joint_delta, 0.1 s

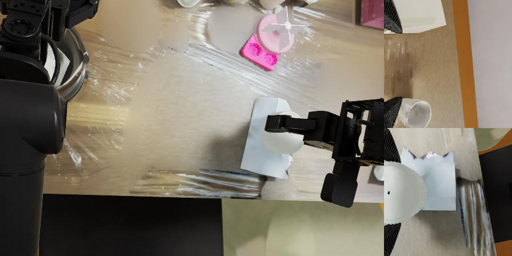R joints -24 -71 75 -122 56 -10 49, 207 -220 59, 5 16 -99, 27 95 17, 87. L joints 12 10 1 -126 7 55 -7, 477 225 166, 79 -14 -59, -17 -99 1, 95. Camera 154 202 851, 8 -28 -96, -3 -96 28

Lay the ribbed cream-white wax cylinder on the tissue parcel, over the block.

R501500501501501499501484
